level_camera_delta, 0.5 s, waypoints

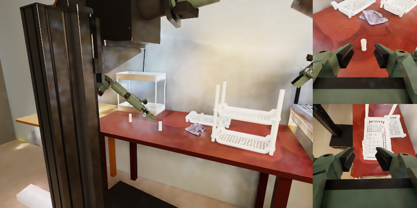R 561 93 722, -54 80 28, 47 1 88, 46. L -22 337 1022, 70 68 20, 26 1 -96, 45. Camera 429, 0 24 97, 100 -1 0

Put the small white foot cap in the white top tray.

R500503500500500500501 L506512501500500500501
